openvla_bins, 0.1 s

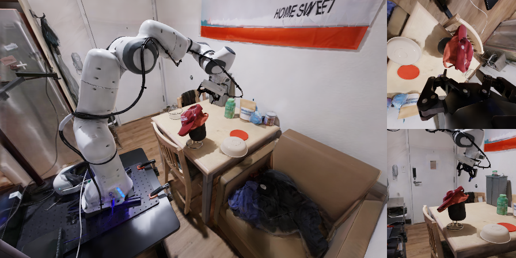R 78 -190 1034, -31 60 74, -90 -45 -1, 88. Camera 819, 0 -82 -57

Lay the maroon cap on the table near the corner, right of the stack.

129 127 130 129 127 128 255
